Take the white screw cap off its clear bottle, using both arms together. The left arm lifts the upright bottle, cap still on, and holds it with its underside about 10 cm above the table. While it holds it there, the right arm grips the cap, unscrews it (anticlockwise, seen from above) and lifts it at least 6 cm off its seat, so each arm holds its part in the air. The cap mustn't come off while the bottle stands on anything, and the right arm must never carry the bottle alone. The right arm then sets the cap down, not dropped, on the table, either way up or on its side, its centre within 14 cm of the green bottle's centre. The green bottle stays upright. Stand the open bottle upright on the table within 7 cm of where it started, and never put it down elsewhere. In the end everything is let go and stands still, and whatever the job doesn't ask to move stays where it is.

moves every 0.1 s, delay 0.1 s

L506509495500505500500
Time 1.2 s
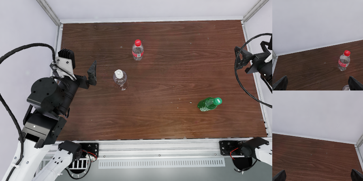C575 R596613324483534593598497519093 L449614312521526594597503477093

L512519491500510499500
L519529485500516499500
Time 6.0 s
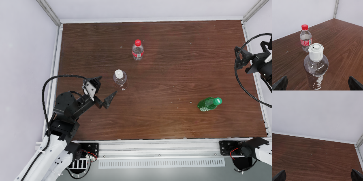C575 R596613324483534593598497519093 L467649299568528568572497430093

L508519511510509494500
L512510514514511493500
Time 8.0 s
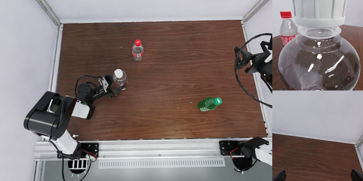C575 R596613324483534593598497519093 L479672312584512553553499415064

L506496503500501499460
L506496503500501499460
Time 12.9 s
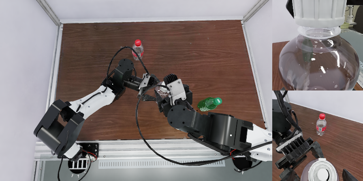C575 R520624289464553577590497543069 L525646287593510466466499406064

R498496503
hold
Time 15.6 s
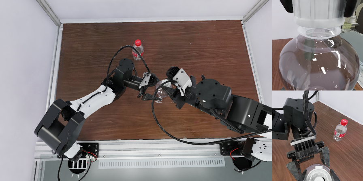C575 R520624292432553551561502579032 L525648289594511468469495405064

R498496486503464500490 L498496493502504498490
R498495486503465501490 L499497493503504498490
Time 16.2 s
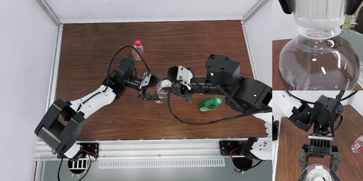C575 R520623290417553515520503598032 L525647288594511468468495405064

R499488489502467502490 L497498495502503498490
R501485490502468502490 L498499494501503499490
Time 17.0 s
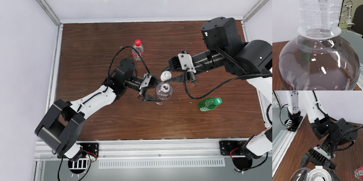C575 R519611293416551483477494597032 L525646286593510464464497407064

R514474484491503498490 L498501502
R512489486490503497490 L498502502
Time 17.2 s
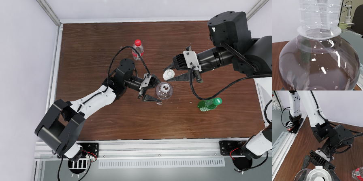C575 R520605291415550483477492597032 L525646286593510464464497407064

R508498489490502496490 L498502502
R506504490491501496490 L498502502
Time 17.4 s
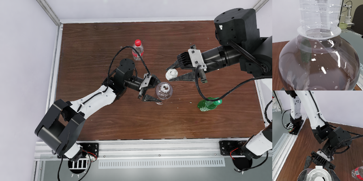C575 R521602291415550484478494597032 L525646286593510464464497407064

R505503491492500497490 L498502502
R504504493493500497490 L498502502
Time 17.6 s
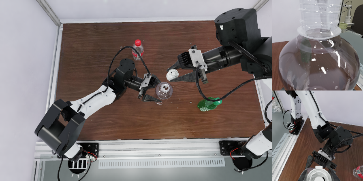C575 R522602290415550484478495598032 L525646286593510464464497407064

R504504493493500498490 L498501502
R503503493494500498490 L498502502
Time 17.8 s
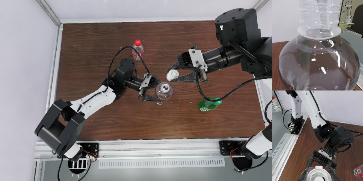C575 R522602290415551483478496598032 L525646286593510464464497407064

R503504493494500498490 L498502502
R503504493494500498490 L498502502
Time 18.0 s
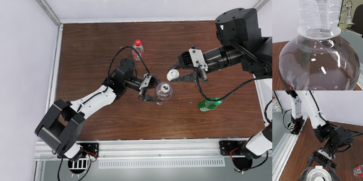C575 R522602290415551484479496598032 L525646286593510464464498407064

R503504493494500498490 L498501502
R503504493494500498490 L498501502
R503504493494500498490 L498501502
R503504493494500498490 L498501502
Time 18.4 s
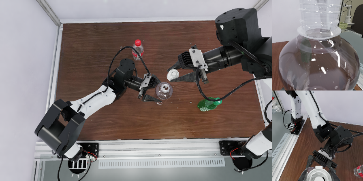C575 R522602290415551483479497598032 L525646286593510464464498407064

R502503493495500499490 L498501502
R502500494497499500490 L498501501
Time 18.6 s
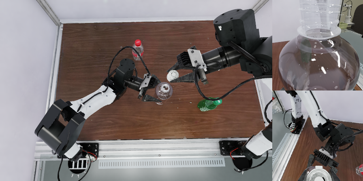C575 R522603290416552483479499598032 L525646286593510464464497407064

R502496494
R502491494
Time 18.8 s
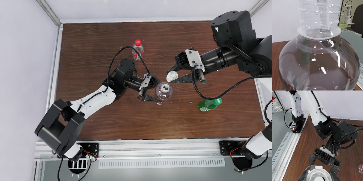C575 R522605290417553482480502598032 L525647286593510464464497407064

R502491494
R502491494
R502491494
R502491494
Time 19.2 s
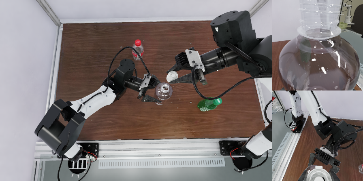C575 R522605290417553482480502598032 L525647286593510464464497407064

R502491494 L500498501
R502491494 L500498501
R502492494 L500498501
R502491494 L500498502
R514499497500500502490 L494498505501496500490
R527507499 L488499508501493500490
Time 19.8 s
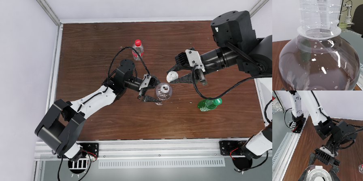C575 R522606290417553482480502598032 L525647286593510464464496407064

R526505499 L489498508501493499490
R529499501505500505490 L487494512502491498490
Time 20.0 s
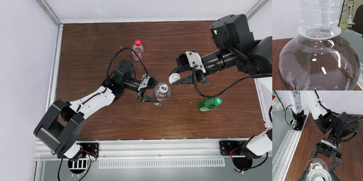C575 R527611290419555481483508598032 L523649286593511466466494406064

R528496500507499507490 L487491514503491497490
R534505500506498506490 L483491515503489498490
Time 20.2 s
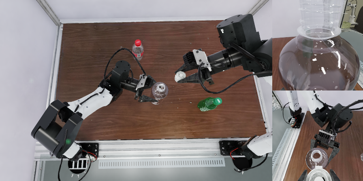C575 R531612292418555483485508599032 L521650287595511469470494405064

R525499500506498507490 L487490513503491498490
R525501502507498507490 L487490513503491498490
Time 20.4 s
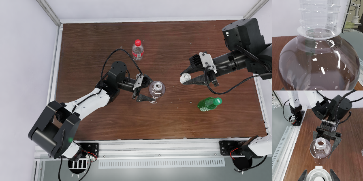C575 R537615292418555484487509599032 L518650289596512474475494403064

R526504500507497506490 L487491513503490498490
R532509500506497506490 L482493515503488498490
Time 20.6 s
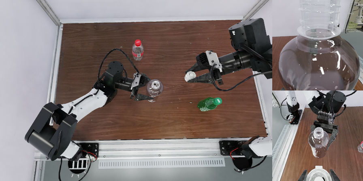C575 R541617294417555486488508599032 L516649290597512478478495403064

R525503500506497506490 L486492513503490498490
R526504500506497506490 L486490514503490497490
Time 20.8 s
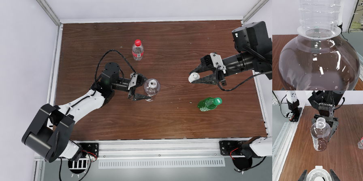C575 R546620295417554487489507599032 L513650292598512483483495402064

R526506498506497505490 L486491515503490497490
R532511498505497505490 L482493516502488498490
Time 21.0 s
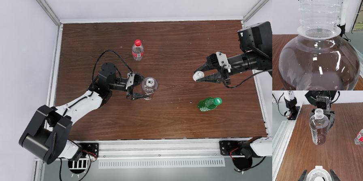C575 R551623296417554488490506599032 L511649293598512487487495401064

R525505498505498505490 L486492514503490498490
R526506497504497504490 L486490514503490498490
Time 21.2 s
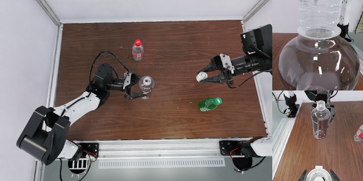C575 R556626298416554490491505599032 L508650295599512492493495400064

R527508495503497504490 L486490514503490498490
R533513495502497504490 L482492516503488498490
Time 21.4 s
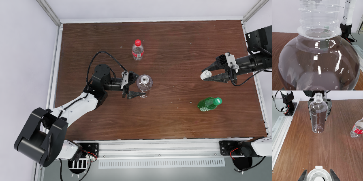C575 R560628299416554491492504600032 L506650296599512496496495400064

R526509494502498504490 L486492514503490498490
R526509494502497504490 L486492514503490498490
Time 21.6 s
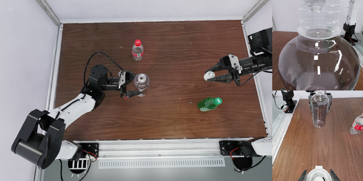C575 R566631300416554492494504600032 L503650298599513501502495400064

R525510493502497504490 L485492514503490498490
R531514495502497504490 L481493516503488498490
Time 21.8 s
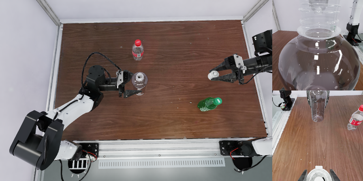C575 R570633301416554494494502600032 L501650299599513505506495400064

R524511495500498504490 L485492514503490498490
R523516496500498504490 L485491515503490497490
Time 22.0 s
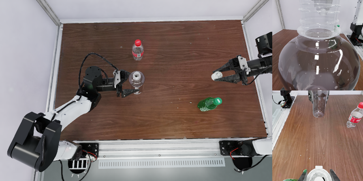C575 R576635302416554496495501600032 L498650301599513510511495401064

R520522496499497504490 L484491515503489498490
R525531497497498504490 L480492517503488498490
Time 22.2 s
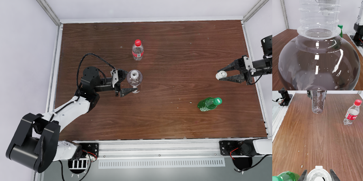C575 R580637302416554497496499600032 L496650302598513514515495401064

R524538500497499504490 L478493518503486498490
R520541500497499504490 L479494518504486498490
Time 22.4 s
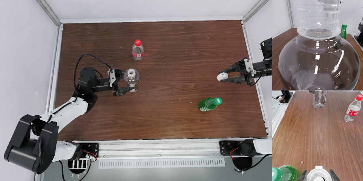C575 R584642303416554497496499600032 L493651304597513520521495402064

R513541498498498504490 L480496517503487498490
R506542500500498504490 L481500517504486498490
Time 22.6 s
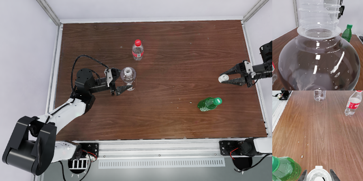C575 R588648303416554496497502600032 L490652306596514526527495404064

R501544501501499504490 L481502517504486498490
R498543501502500504490 L482503516504486498490
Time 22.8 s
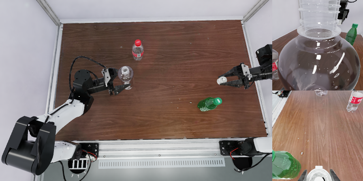C575 R589655302415553496497503600032 L487653308594514531532495405064

R494543502502500504490 L485509515504487498490
R491543504502500504490 L488514515504487498490
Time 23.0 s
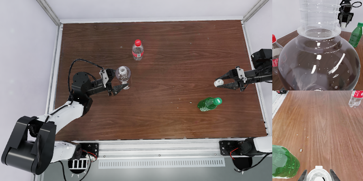C575 R590662302415553496497503600032 L484655309592514537538496408064

R488541504502500504490 L491519513503488498490
R487543503501500504490 L493524512503489498490
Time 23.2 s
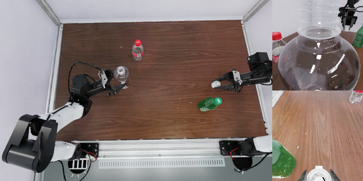C575 R590669302415553497498502600032 L482657310590514542543497410064

R485543502501500504490 L495522511504490497490
R486535502500500504490 L498514509505492497490
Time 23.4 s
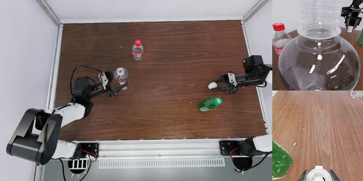C575 R589676302416553498498501600032 L481663310588515546547496412064

R489531502500500504490 L499513508505494497490
R491526502500500504490 L501512507506496497490
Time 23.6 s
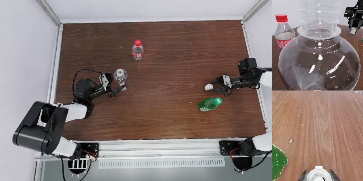C575 R588682303416554498498501600032 L480667311586516549550495414064

R493522500499500504490 L502512506506498497490
R493520497498499504490 L503513503504499497490
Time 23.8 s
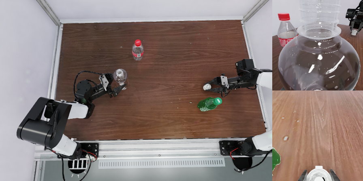C575 R587686304416554499499499600032 L480670312585515551552496414064

R493514495498499504490 L503505502505499497490
R493510495498499504490 L503506502502499498490
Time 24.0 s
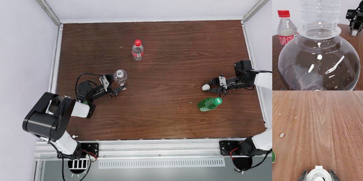C575 R587688304415553500499499600032 L480672312585513551552498414064

R493509493497499503490 L503505501
R494509493497499502490 L503506500
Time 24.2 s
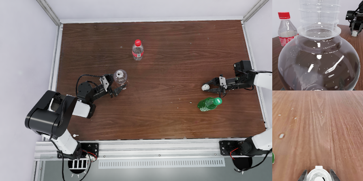C575 R587688304415552500499499600032 L480672312585511551552500414064

R495509493496498502527 L503506500499500499530
R495509493496498501527 L503506500499500499530
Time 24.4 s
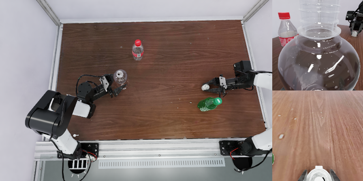C575 R587688304414551500500499600032 L480672312585511551552500414064

R495509493496498501525 L503506500499500499528
R495506493497498501500 L503504500
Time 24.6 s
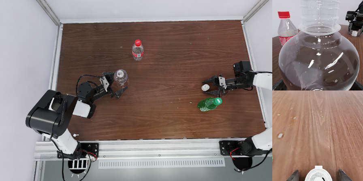C575 R587689304414551500500499600057 L480672312585511551552499414092

R495505493498498501500 L503503501
R495505493498498501500 L503502501
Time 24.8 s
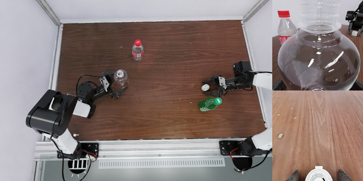C575 R587689304414551500500499600057 L480672312585512551552499414092

R495505493498498501500 L503502501
R496498493497498501500 L494497495499497500500
R498491493497498501500 L486492490498495501500
R500480493497498501500 L477484483498492502500
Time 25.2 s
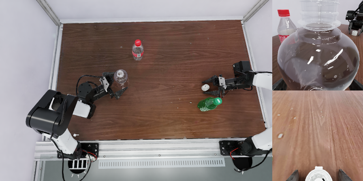C575 R587689304414551500499499600057 L479673311585513551552498415092

R503469495 L473474484500491502500
R505458498 L471467484500487503500
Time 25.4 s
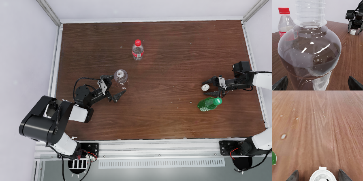C575 R586689303414551498499503600057 L476670307583514554554497416092

R506451500 L472469482497486505500
R507451498 L477468480493483506500
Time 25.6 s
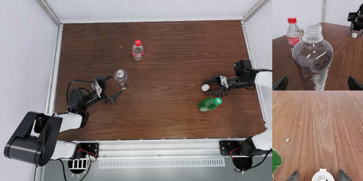C575 R587684303414551497498502600057 L472663304580513558559500419092

R507454496 L478471481490481507500
R505467494 L484494489487485506500
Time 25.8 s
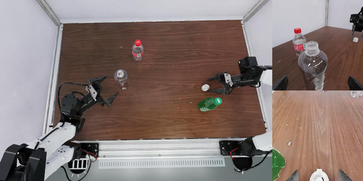C575 R588678304414551498498501600057 L469652300576510564564504423092

R503478494 L491517496484490506500
R501486494 L496529505484494505500
